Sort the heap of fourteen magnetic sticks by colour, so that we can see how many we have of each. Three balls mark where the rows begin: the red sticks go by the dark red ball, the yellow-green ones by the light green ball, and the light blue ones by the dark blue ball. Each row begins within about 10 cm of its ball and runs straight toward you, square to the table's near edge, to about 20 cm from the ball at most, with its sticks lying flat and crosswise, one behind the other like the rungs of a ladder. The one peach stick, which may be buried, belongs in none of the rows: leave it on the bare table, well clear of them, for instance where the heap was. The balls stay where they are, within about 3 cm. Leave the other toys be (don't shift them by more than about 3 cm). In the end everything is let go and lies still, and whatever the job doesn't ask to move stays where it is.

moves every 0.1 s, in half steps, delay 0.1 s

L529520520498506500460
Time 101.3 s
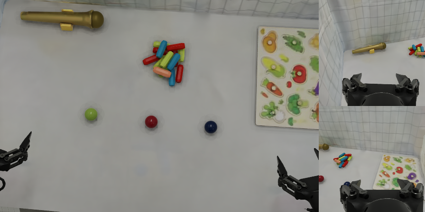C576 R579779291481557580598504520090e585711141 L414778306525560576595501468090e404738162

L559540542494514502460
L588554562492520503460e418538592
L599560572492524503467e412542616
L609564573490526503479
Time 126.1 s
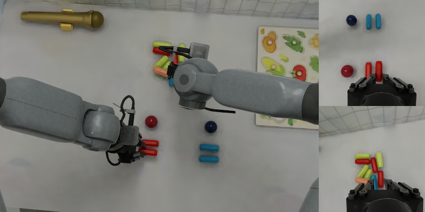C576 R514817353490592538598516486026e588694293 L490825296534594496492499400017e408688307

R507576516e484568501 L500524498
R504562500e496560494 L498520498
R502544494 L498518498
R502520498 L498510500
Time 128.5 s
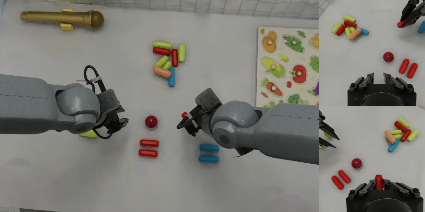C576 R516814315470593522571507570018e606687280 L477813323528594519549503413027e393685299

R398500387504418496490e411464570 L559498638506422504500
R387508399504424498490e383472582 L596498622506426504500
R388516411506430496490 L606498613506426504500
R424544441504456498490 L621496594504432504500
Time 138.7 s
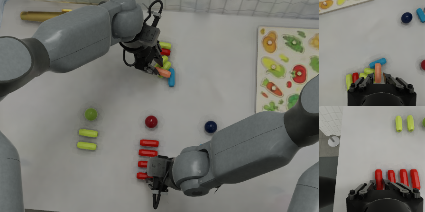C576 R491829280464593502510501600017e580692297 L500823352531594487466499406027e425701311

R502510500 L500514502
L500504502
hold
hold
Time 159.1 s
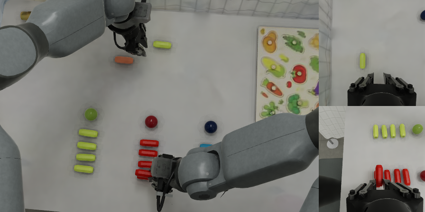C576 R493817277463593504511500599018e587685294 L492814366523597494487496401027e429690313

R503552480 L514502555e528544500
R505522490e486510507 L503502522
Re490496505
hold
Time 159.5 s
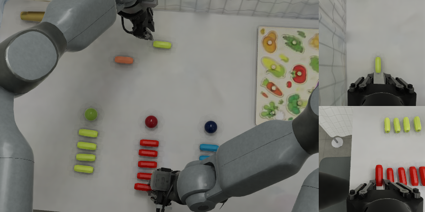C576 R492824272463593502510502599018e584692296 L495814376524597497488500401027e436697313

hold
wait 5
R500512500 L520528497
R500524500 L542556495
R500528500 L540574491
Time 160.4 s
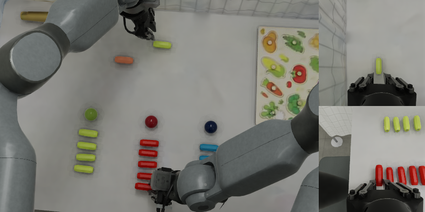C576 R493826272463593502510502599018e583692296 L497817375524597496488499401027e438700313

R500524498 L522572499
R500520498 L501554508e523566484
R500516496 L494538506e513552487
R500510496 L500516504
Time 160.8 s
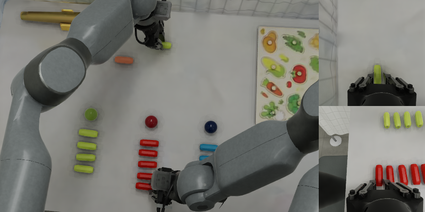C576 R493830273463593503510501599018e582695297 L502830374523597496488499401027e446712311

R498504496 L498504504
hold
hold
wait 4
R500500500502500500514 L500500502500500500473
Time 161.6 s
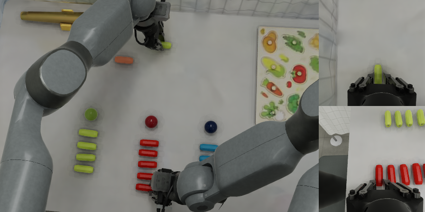C576 R493831272463593502510502599018e581696297 L502831374524597496489499401027e446714310

R500498500502500500510 L500500502498500500473
R500490498500498500507 L498474500498498500483
R500484498 L498448500500498500484
R500468504 L486414477498500500484
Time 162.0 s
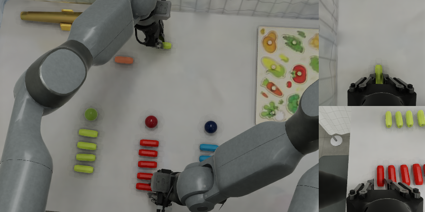C576 R493830272463593502510501600026e581696297 L502828374524597496489498401017e444712310

R500456504 L474396448494502502490e393418511
R505444508498500498500 L455432401490502503490e369440495
R509438509496500494500e502426496 L451472369490502501490
R524444526494500494500e503412492 L440502348486504503490
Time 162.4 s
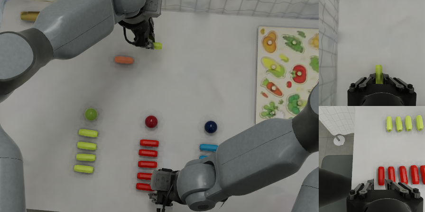C576 R494822271465594500509504599026e583688296 L494813364521597494491496400017e424698311

R540456533491496493500 L438500350486504503490
R557476546491498489500 L434500354486502503490
R561486550489500489500 L432500354486502505490
R563494550489500489500e493440488 L432500356486502505490
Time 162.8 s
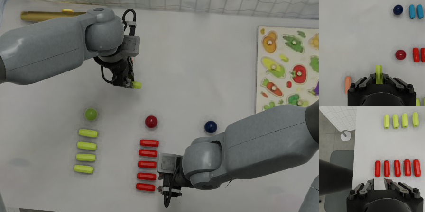C576 R501814274470595490507513599026e584674294 L480813336519597486491488401017e403694305

R565498550489500489500e482444493 L432498356486502503490
R565500550489498487500 L428500358488500503490
R563500550487498487500 L428500358488500505490
R563498548487498487500 L432498356486500505490
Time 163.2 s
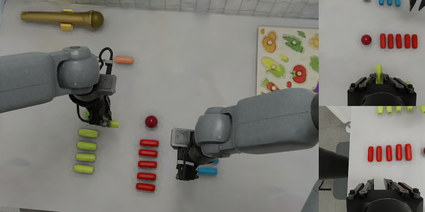C576 R513814281477595479506523597026e582665292 L465813309516596479491480402017e387691295

R563500548487500487500 L432498358488500503490
R561500544489500489500e476484504 L437520370490500503490
R559500542491500491500e478488505 L442542382490500503490e468504464
R553500537491500491500 L465566424492500503490e502514502
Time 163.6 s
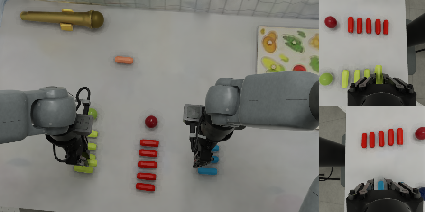C576 R525813288484594468507533594026e580662292 L452816284514595473492474404017e375692284

R546502533493500492500 L482578465
R538502530496500494500 L493564492
R534502522496500494500 L492544495
R519502513 L496520500e515500515
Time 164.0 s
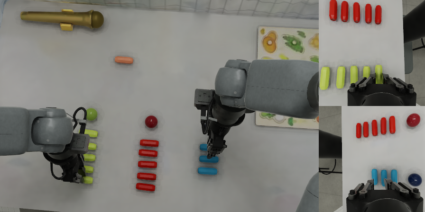C576 R533813293489592463509538592026e577662293 L449828277513595471492472404017e377696286

R508502505 L498508500e511494513
R502502500 L496502502
L496502500
L496502500
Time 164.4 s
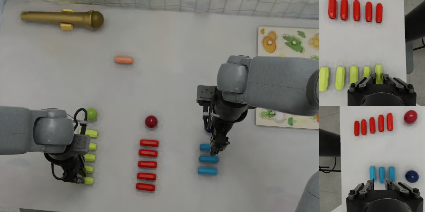C576 R534813294490592463509538592026e577662293 L449830277513595471492472404017e378696288

L496502500
hold
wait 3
L500500500500500500514
L500498500500500500511
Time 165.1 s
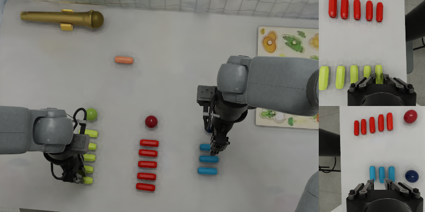C576 R534813294490592463509538592026e577662293 L449830277513595471493471404018e378695288

L500478506500500500508
L503460510e507456508
L503424516494502506500e519430517
L499398516489506513500
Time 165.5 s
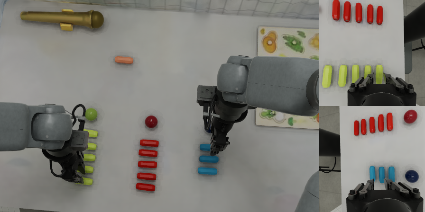C576 R534813294490592463509538592026e577662293 L449824278512594469493470405027e379690289

L504406534489506513500
L505430542491506513500e554432534
L502466534497502508500e542456527
L497490518
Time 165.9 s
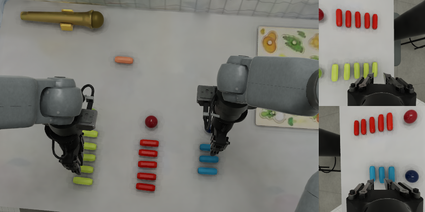C576 R534813294490592463509538592026e577662293 L450808283503592461493462408027e386678294

L496502498
hold
hold
hold
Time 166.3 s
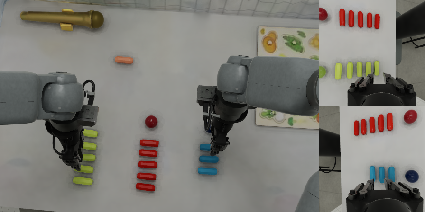C576 R534813294490592463509538592026e577662293 L449807284502592461493462408027e388676294

hold
hold
hold
hold
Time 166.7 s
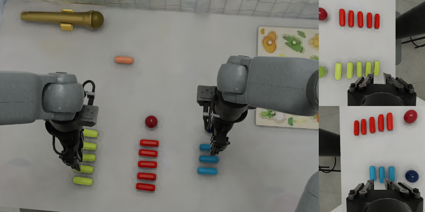C576 R534813294490592463509538592026e577662293 L449807284502592461493462408027e388676295

hold
hold
hold
hold
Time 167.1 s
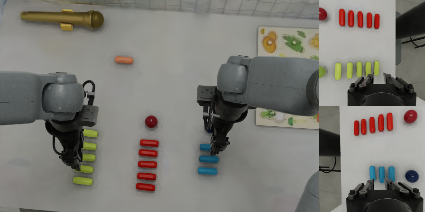C576 R534813294490592463509538592026e577662293 L449807284502592461493461408027e388676295

hold
hold
hold
hold
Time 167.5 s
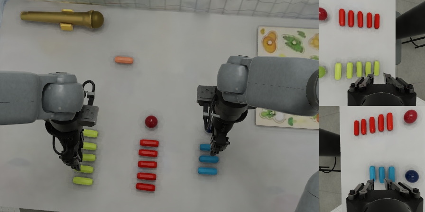C576 R534813294490592463509538592026e577662293 L449807284502592461493461408027e388676294

done
